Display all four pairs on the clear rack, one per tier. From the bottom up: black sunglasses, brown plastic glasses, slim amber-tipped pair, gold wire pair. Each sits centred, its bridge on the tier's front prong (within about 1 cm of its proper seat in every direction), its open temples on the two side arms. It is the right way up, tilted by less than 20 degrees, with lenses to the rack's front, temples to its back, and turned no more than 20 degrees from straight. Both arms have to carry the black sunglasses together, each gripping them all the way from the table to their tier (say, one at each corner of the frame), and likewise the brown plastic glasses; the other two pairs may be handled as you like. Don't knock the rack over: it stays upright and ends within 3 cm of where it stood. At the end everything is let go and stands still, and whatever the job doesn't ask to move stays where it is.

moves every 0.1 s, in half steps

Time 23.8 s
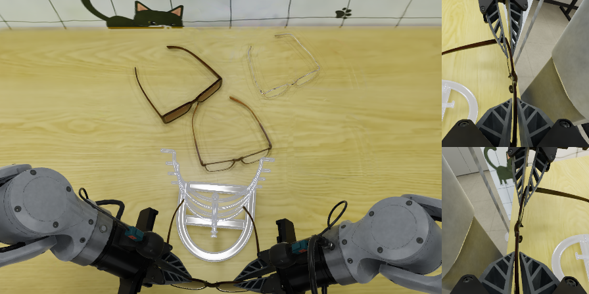C571 R504677258420558484497522597004e615598240 L487676259570567474486477404004e379601242

R486530522515504504497 L487528524515502504497
R484536526518502505497 L483532528518502505497
R493532517515500504497 L493528517515502504497
R505524506513500500497 L504524509514500502497
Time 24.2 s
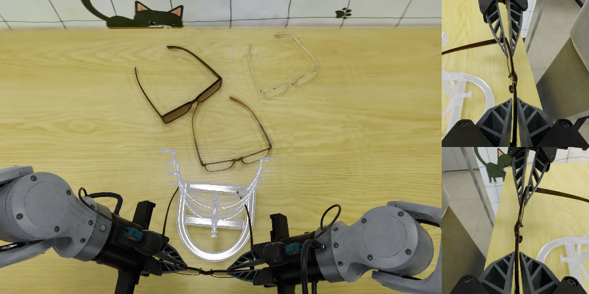C571 R502683262419557492498510599004e614601244 L485682263568571481485488402004e380602243

R510520520513500496497 L511522522513500496497
R510516538513502491497 L510520538513500491497
R507516550515500490497 L507520550515500490497
R505516551515500490497 L505520551513500491497
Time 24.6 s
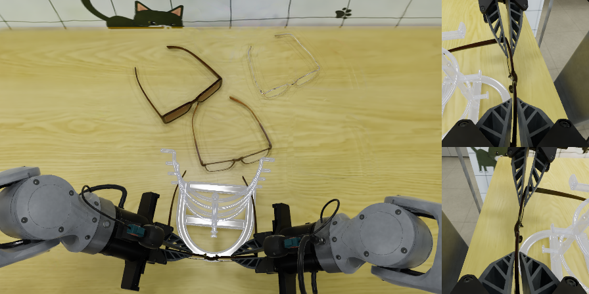C571 R504686269422562498499501600004e613602245 L487686270571569488484499401004e381604245

R504518549513500491497 L504522549513500491497
R503518547513502491497 L503522547513500491497
R502510528508502494497 L502514530506500495497
R502510521505500496497 L503514523505500496497
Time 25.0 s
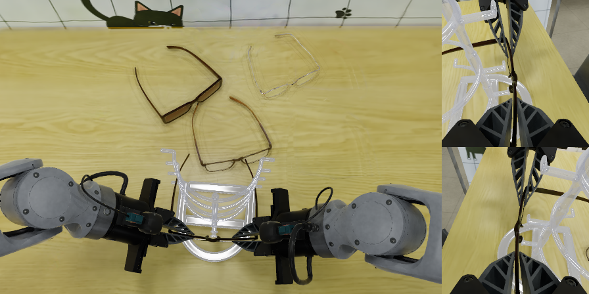C571 R504689276425566503499494600004e612603248 L487690277575566492484506402004e382607247

R502514526506500495497 L502516526507500496497
R501510520505500497497e496512502 L501512520
R502512513504500498497e497512499 L500512513504500498497
R501514511 L502516513
